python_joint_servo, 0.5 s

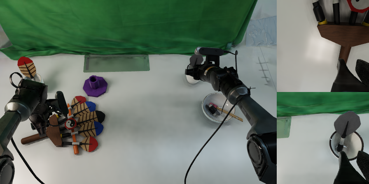R joints 6 113 -82 -9 16 15, 526 -235 120, 66 4 -75, -2 -100 -7, 23. L joints -3 101 -69 16 63 60, 324 338 82, -3 25 -97, -93 -35 -6, 23. Camera 12 15 824, 51 -2 -86, -1 -100 2
right.servo_j([0.107, 1.977, -1.429, -0.164, 0.273, 0.260])
right.gripper.move(0.023)
left.servo_j([-0.054, 1.761, -1.204, 0.287, 1.106, 1.049])
left.gripper.move(0.023)

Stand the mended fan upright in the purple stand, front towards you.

left.servo_j([-0.055, 1.773, -1.199, 0.289, 1.125, 1.063])
